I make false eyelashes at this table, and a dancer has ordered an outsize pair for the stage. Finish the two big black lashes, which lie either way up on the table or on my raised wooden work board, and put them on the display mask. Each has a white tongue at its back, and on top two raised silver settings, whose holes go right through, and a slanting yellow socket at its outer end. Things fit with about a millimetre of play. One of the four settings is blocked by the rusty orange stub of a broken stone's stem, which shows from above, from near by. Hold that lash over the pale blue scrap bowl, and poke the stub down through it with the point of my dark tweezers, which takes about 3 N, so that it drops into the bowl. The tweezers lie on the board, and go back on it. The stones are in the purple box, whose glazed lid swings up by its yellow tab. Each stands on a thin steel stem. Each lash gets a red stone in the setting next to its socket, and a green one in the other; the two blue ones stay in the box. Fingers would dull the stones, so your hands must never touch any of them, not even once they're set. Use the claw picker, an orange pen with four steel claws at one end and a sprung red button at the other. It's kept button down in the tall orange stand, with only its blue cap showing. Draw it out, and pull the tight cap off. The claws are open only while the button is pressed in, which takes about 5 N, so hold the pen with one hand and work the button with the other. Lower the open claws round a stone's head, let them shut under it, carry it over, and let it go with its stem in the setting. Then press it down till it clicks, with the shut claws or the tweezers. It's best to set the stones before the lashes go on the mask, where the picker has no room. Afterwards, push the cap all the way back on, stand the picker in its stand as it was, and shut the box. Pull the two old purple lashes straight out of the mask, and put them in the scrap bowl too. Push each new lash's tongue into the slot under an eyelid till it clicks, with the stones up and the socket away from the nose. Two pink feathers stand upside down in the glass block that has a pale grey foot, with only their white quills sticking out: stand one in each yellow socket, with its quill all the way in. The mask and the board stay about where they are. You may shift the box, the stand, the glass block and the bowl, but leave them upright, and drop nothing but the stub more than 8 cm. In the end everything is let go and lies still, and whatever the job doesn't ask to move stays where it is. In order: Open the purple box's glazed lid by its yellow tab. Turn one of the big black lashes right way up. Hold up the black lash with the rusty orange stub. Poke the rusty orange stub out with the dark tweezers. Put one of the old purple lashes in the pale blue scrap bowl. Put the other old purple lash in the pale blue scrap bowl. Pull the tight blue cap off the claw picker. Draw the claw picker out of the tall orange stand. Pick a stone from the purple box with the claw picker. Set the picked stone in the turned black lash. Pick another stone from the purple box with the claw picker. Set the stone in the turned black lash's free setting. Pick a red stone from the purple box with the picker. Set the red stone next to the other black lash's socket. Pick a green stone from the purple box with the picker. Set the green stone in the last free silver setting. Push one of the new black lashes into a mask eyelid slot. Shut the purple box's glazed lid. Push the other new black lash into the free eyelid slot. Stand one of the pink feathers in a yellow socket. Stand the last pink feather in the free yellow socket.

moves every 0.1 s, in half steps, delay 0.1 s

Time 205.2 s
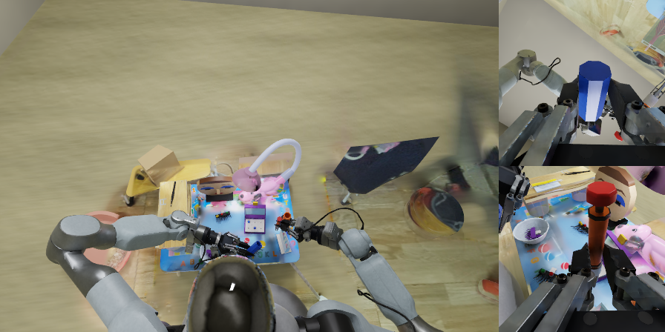C562 R518772336415539535537496593014e617733225 L496774308594521471512557581027e373692298

R495476485474504530490e451568474
R489454478466502545490e427592469
R486430475466500555490e408604471
R485406473469496565490e398600479
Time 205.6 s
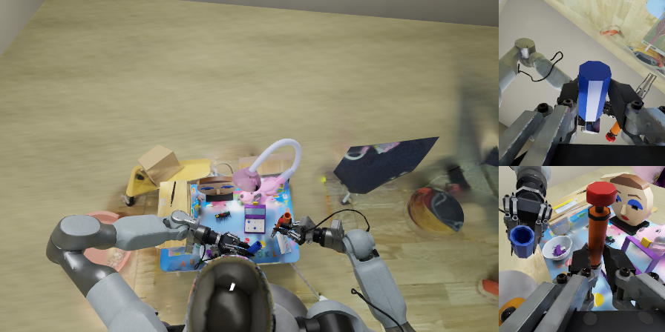C562 R516766330407524528533524591014e607746221 L496774308594521471512557581027e373692298

R492396475473494566490e399588487
R502408480481494557490e414568495
R507438489491496537490e444540497
R506476498499500515490e477516499
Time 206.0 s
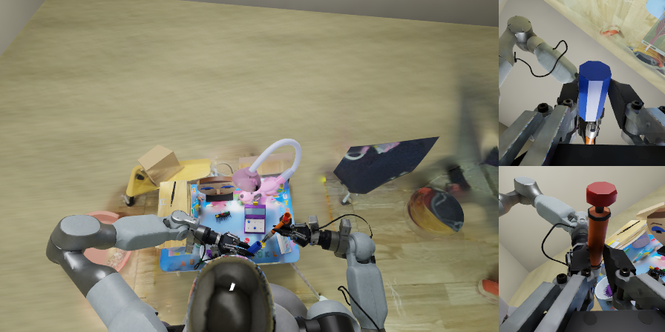C562 R514747324403488521513550586014e590761219 L496774308594521471512557581027e373692298

R503494503
hold
hold
hold
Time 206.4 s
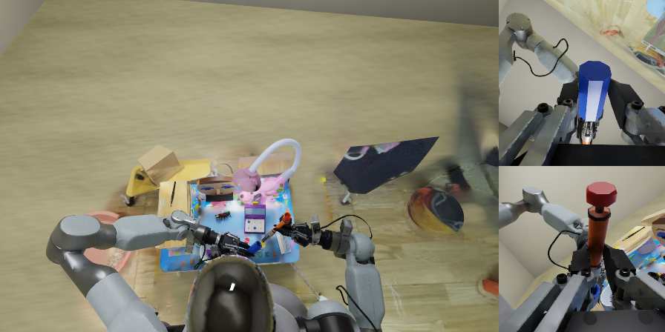C562 R515745324404484521511550586014e588763218 L496774308594521471512557581027e373692298

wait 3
R497504499 L504498501
R494508496 L507494502
R492512494e534474493 L508490506
R491512492e546466493 L510488505
R490516489 L509488503
